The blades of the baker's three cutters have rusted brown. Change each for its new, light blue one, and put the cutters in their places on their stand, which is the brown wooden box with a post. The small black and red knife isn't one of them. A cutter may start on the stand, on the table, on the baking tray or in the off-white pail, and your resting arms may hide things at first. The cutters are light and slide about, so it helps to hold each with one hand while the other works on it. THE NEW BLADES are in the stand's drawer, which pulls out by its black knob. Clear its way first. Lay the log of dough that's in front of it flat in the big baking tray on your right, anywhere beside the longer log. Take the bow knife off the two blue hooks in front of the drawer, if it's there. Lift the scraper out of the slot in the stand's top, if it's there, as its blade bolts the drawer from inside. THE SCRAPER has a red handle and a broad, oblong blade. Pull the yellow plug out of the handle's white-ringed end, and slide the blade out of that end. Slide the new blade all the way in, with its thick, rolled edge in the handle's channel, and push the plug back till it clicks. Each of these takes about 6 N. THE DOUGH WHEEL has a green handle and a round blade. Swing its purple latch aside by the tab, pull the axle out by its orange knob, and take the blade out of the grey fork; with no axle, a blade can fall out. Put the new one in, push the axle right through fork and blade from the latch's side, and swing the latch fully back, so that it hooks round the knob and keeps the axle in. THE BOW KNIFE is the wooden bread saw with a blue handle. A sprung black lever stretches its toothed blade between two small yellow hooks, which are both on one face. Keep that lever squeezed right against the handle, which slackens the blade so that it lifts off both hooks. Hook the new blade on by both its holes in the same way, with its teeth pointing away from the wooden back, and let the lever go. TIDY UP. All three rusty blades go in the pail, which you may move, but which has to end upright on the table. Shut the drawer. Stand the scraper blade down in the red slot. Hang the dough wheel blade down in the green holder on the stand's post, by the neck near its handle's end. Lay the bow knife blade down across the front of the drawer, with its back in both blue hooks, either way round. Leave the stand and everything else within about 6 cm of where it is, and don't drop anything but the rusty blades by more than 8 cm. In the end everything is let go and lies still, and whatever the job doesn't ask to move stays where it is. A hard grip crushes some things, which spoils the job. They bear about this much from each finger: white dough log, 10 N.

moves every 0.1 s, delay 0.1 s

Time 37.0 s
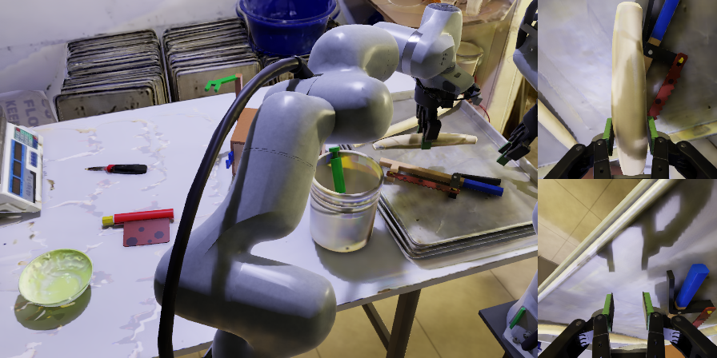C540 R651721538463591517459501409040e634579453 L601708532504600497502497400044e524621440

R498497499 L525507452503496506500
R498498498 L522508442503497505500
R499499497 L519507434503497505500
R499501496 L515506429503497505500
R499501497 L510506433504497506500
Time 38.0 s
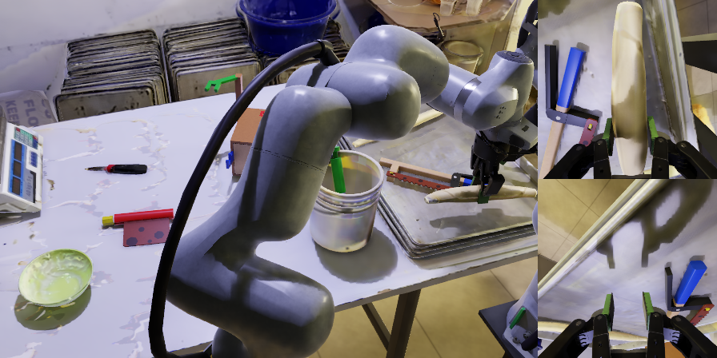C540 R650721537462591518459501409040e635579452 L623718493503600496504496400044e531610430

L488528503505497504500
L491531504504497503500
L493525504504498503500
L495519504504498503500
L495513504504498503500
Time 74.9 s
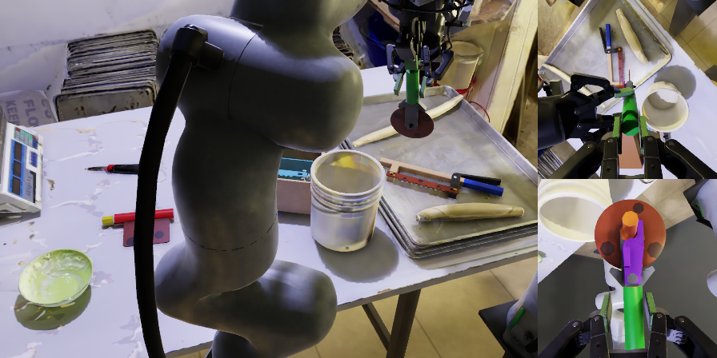C540 R572648494472561426591492458046e628574440 L570628492523596516462524410025e498571376

R505500499
R505500501
R505501501
R505501501
R504501501
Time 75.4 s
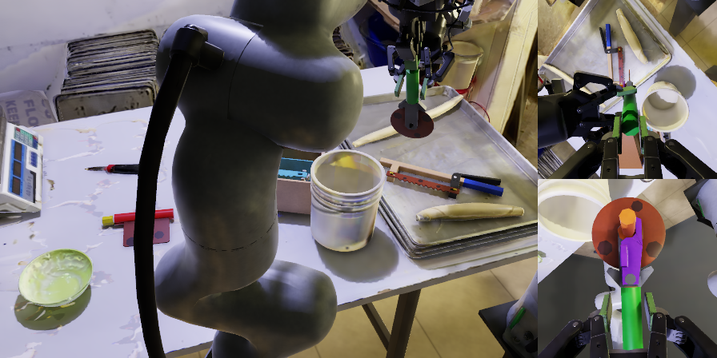C540 R572648494472562427590492458046e629574439 L570628492523596516462524410025e498571376

R503500500501499499460
R502500500501500499460
R501500500501500500460
R500500500501500500473
R500500500500500500475
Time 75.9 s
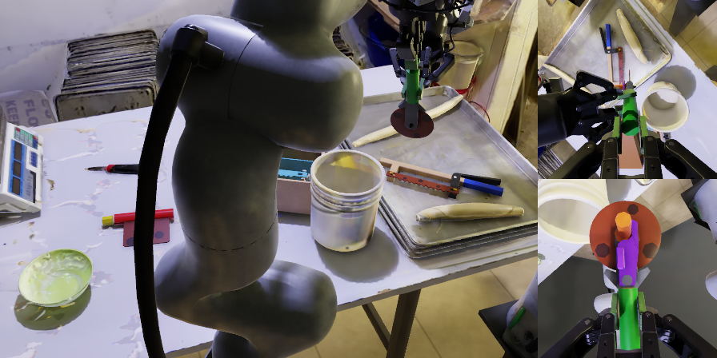C540 R573648494473563427591491458025e629574438 L570628492523596516462524410025e498571376

R500500500500500500475
R500500500500500500475
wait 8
L500501499500500500524
L500501499500500500524
L500501499500500500524
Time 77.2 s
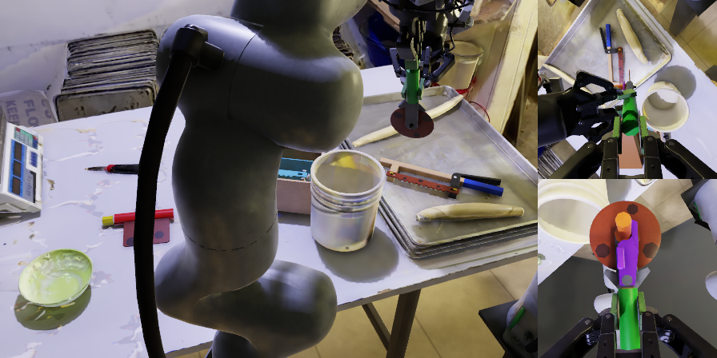C540 R573648494473563427591491458025e629574438 L570628492523596516462524410033e498571376

L500501499500500500515
hold
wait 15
L497487498
L494475496
L491462494
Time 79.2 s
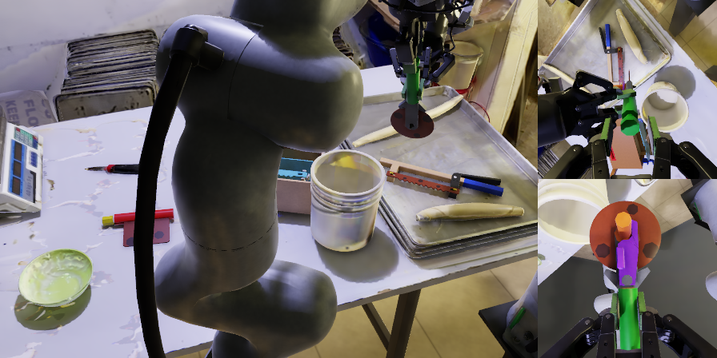C540 R573648494473563427591491458025e629574438 L570628492523596516462524410048e498571375

L488451492
L485449491499497500500
L485451491499495500500
R493505503505496507490 L482458488495482498500
R486509506509491513490 L479464484492471496500
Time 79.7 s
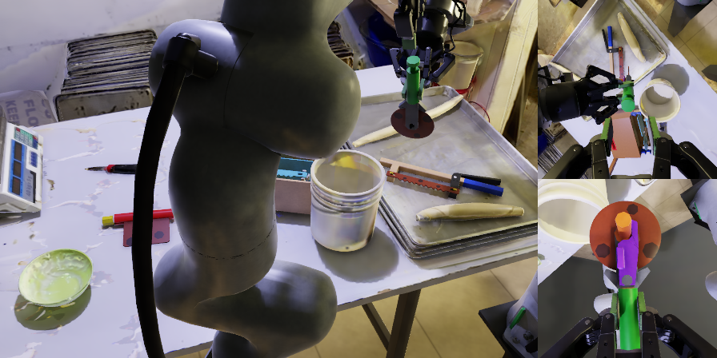C540 R573648494473563427591492459025e629574438 L567613488523596516465524410048e497570372

R473517512518483525490 L472474481488456494500
R462525516525477534490 L466481479486447493500
R453529517529472539490 L459491482485440492500
R449531516531469541490 L454500485485438492500
R447531516532467540490 L450512491485437493500
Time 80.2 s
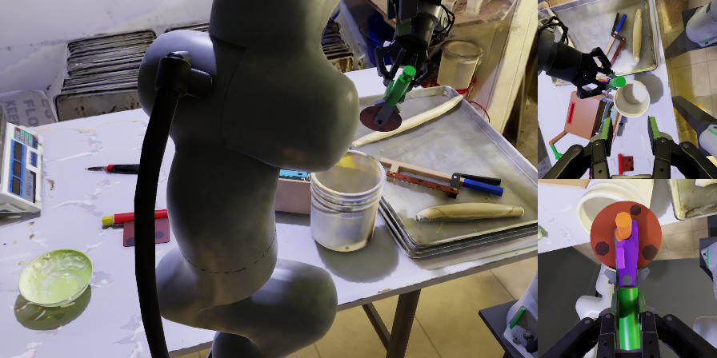C540 R563654499468570436594531487025e628574438 L557604482522596515523510403048e496571366

R447531517534466539490 L447520494485437493500
R448531518535465537490 L446527499485437493500
R448533519536465535490 L446532502485437493500
R448535520537464533490 L447537507486438493500
R448538521537464531490 L448540512487438493500
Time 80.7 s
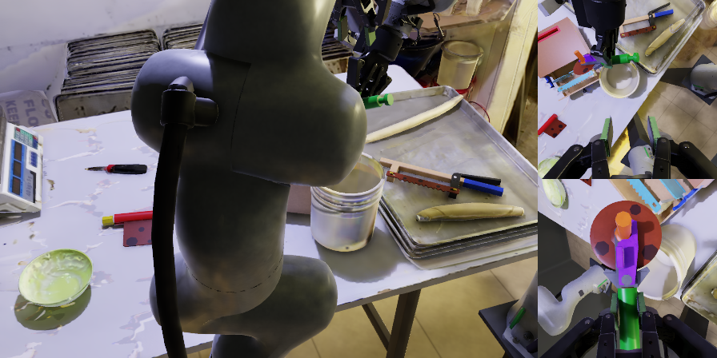C540 R544663506459578453562562548025e625574437 L538612481520597512586489450048e497571360

R449543522538463529490 L450543517488439494500
R449547523539463527490 L452546520488439494500
R451553523540463524490 L456549524489439495500
R453556523540464522490 L459551528489440495500
R460554520537468517490 L464554532489440495500
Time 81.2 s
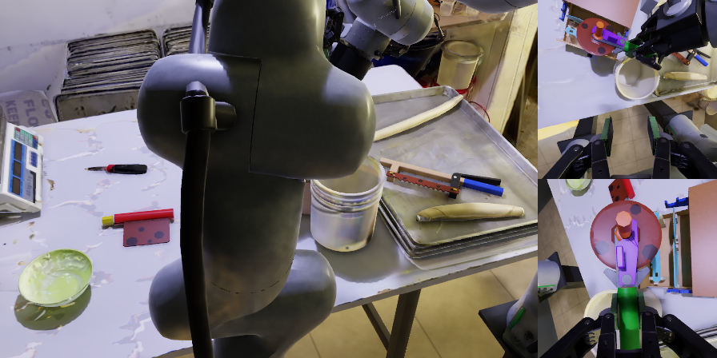C540 R523678513447580472500533594025e618576440 L518631488518598511591479535048e498571362

R466552519533472514490 L467556536488441495500
R475543516526479510490 L472558539488441495500
R482534513520485508490 L476559541488441495500
R490523511513492505490 L481560543488441495500
R494514509508496503490 L485560544489441496500
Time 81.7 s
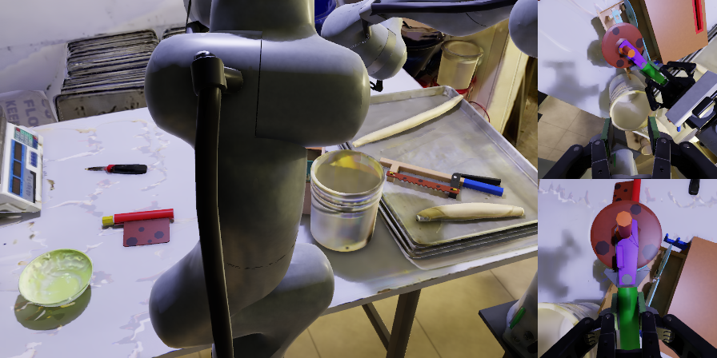C540 R514691516443580481470501596025e611580444 L507653500517598510538484591048e498571375

R497509508504499502490 L490558543489444497500
R498507507503500502490 L493556542489446498500
R498507507503500502490 L496547535492459500500
R498507507503500502490 L497537529494472501500
R499508506 L496529522497485502500
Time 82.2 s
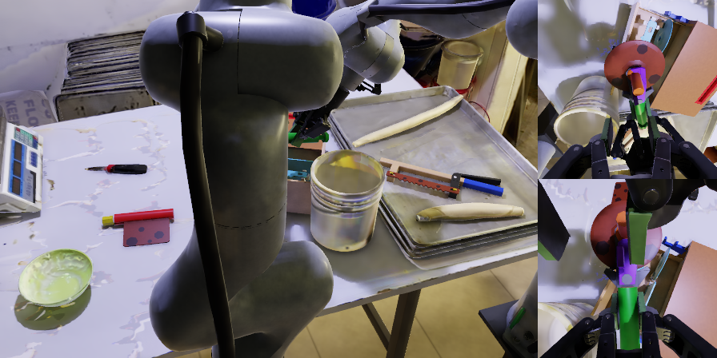C540 R513691517442579482469498595025e610580445 L506672510518598508479496598048e493572390

R500508504 L495524516499492502500
R500506502 L495515512500496503500
R499502501 L495508509500498503500
L495503507500499504500
R498497501 L495500507500499504500
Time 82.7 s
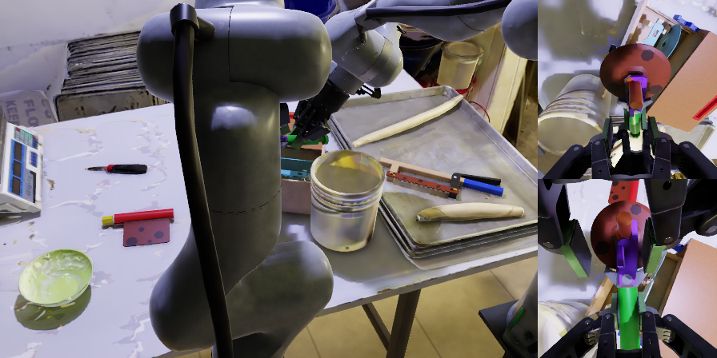C540 R513694518442580484469497595025e609581446 L506680513518598508469498595048e491574396

R499497501 L496500507500500504500
R499497501 L496500507500500504500
L497500507
L499500506
L499501505
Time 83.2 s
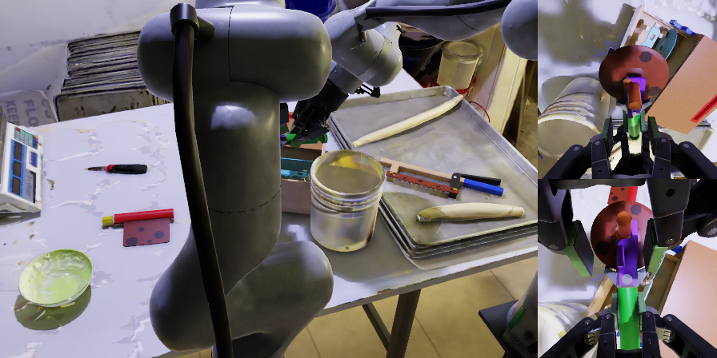C540 R513693518441579484469496595025e609581446 L505680514515599508469497595048e491574396

L500502503
hold
hold
hold
L499499498
